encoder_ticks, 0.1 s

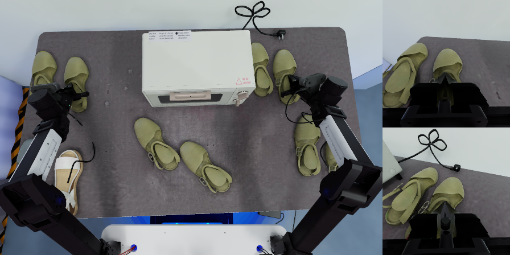R joints -16 140 104 2 -28 -20, 630 -405 35, 82 26 -51, 30 -95 0, 0. L joints 19 137 97 10 9 7, 618 481 34, 85 11 -51, 13 -99 -1, 0. Camera 298 14 761, 18 -1 -98, -3 -100 1
1864,3645,3226,2066,1725,1822,0,2262,3610,3154,2156,2156,2123,0

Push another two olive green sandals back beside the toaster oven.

1862,3724,3334,2016,1712,1813,0,2276,3680,3240,2127,2172,2128,0
